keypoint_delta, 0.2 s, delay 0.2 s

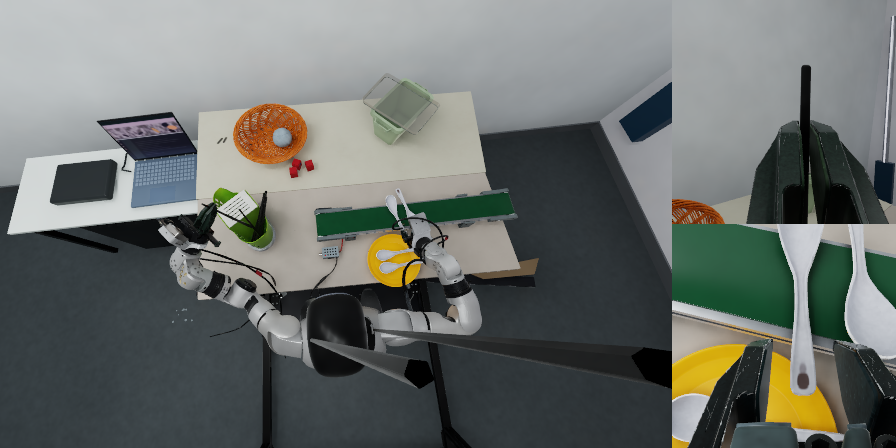R 223 869 254, -23 73 64, 94 1 33, 31. L -310 616 239, 55 -46 69, 74 -10 -66, 4. Camera 987, -1 95 30, 100 1 0

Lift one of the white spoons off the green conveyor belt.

R500516509495500497504500501 L508511497485509517490508508
